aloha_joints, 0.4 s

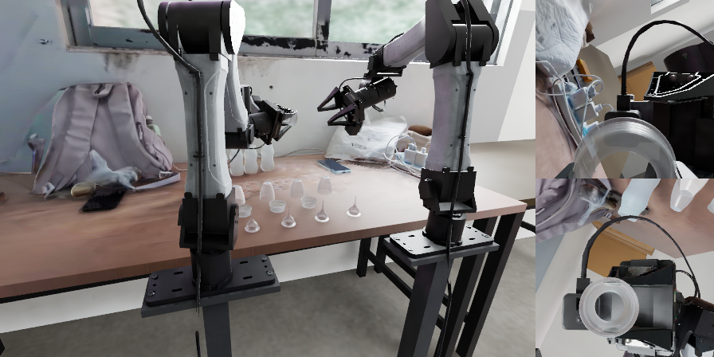R joints -9 100 83 -70 -67 65, 345 -126 235, 16 91 -39, -90 -3 -44, 70. L joints -19 95 36 63 46 -69, 353 -15 226, 43 -90 5, -39 -13 91, 37. Camera -369 230 324, 91 -23 -34, -24 -97 0
[-0.327, 1.657, 0.633, 1.100, 0.795, -1.202, 0.38, -0.154, 1.742, 1.450, -1.223, -1.172, 1.130, 0.71]

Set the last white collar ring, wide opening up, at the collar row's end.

[-0.343, 1.723, 0.682, 1.166, 0.812, -1.322, 0.27, -0.170, 1.758, 1.466, -1.214, -1.246, 1.168, 0.72]
